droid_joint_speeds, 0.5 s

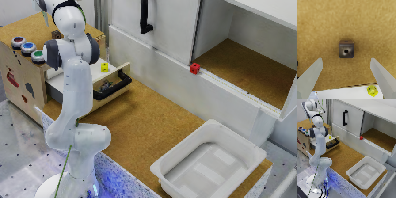R joints 42 25 26 -57 -11 79 27, 551 -336 304, 0 1 -100, -13 -99 -1, 78. Camera -865 636 1242, 49 -59 -64, -74 -67 5

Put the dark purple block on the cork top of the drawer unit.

done
